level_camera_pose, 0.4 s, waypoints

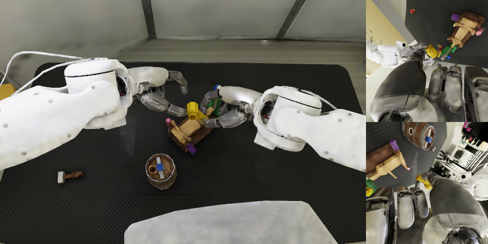R 52 568 280, -68 72 -16, -5 -27 -96, 13, tips -37 -86 195, -35 -104 195, -18 -77 99, 1 -78 93, 19 -85 82. L -6 519 293, 57 80 -19, -1 24 97, 55, tips -54 67 199, -52 131 200, -21 74 101, -1 77 95, 18 83 84. Camera 786, 0 91 42, 100 0 0
R513642320432572484495473404013t500500500i500500500m500500500r500500500l500500500 L498630323557580481499524597055t500500500i500500500m500500500r500500500l500500500

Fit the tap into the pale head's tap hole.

R513642320432571484495473404000 L499630322553582479499525597058
